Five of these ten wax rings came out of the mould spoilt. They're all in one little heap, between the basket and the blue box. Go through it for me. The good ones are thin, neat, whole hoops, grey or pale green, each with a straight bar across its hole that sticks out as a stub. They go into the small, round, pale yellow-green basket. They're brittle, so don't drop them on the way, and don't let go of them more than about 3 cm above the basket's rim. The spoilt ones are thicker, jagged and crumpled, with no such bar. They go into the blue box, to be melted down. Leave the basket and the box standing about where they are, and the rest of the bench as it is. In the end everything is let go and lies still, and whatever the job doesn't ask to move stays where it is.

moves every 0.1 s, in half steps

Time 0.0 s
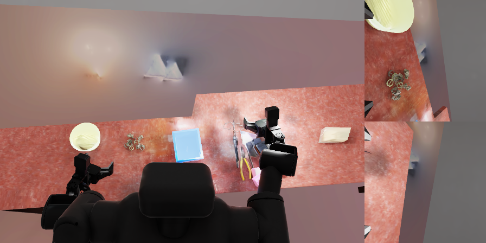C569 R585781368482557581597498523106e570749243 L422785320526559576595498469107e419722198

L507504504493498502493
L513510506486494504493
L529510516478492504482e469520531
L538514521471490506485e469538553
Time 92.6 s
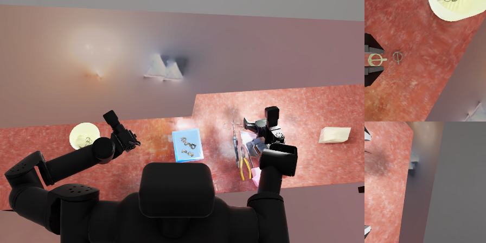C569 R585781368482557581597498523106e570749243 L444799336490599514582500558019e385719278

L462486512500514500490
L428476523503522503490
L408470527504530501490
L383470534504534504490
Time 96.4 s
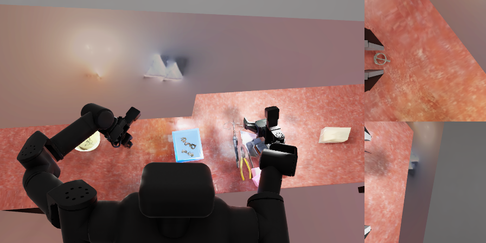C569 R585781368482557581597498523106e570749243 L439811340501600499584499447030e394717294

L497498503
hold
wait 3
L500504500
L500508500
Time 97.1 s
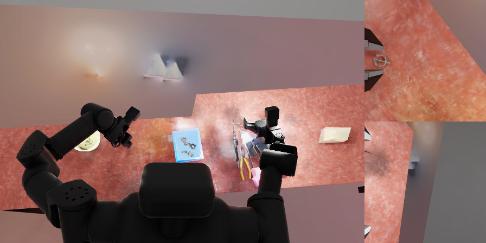C569 R585781368482557581597498523106e570749243 L439811340501600499585499447030e393716294

L501512501
L504510498
L504510498
L503512497
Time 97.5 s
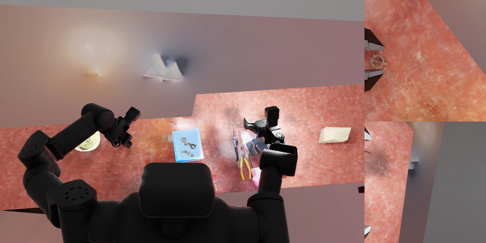C569 R585781368482557581597498523106e570749243 L439813340500600500585500447030e394717295

L503514497
L503510497e502494507
L503508497e500492508
L499506501
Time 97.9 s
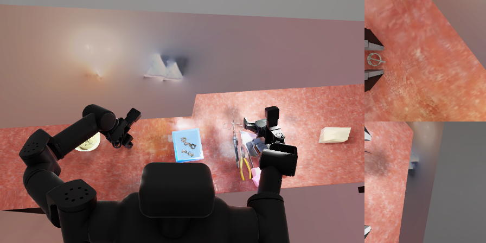C569 R585781368482557581597498523106e570749243 L439815340501600499584499447030e394716296

L499508501
L500508500
L504508498
L500500500
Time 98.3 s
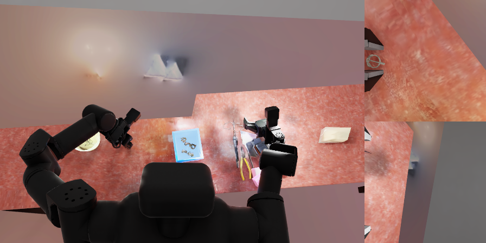C569 R585781368482557581597498523106e570749243 L439815340501600499585499447031e394716296

hold
L500498500
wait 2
L500498500
L500498500500500500492
L500498500500500500492
L500498500500500500484
L500500500500500500484
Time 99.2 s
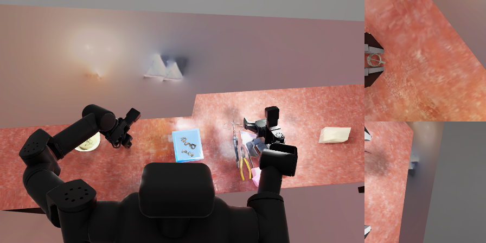C569 R585781368482557581597498523106e570749243 L439815340501600499585499447021e394716296

L500500500500500500487
L500500500500500500492
L500500500500500500492
L500486500500500500492
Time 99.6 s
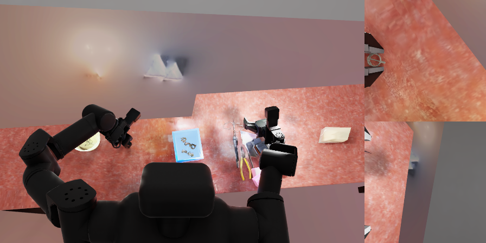C569 R585781368482557581597498523106e570749243 L439814340501600499585499447021e394716296

L500472500
L499450504
L497434503503498500490
L483444506510486495490
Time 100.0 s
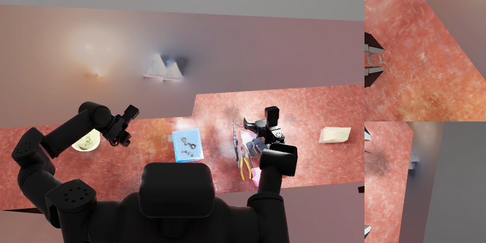C569 R585781368482557581597498523106e570749243 L438804340501600501586499449021e390712294

L471460506514478494490
L460480499515474495490
L464490498517472494490
L469496493511478494490
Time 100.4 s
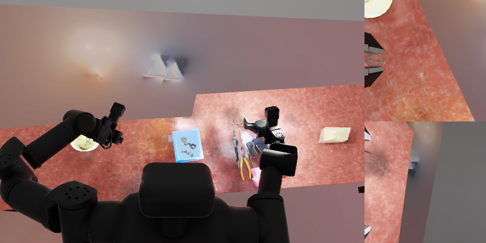C569 R585781368482557581597498523106e570749243 L431799341505599513594500466021e381707285

L477498493507484495490
L490500496506492497490
L497502494
L503502497
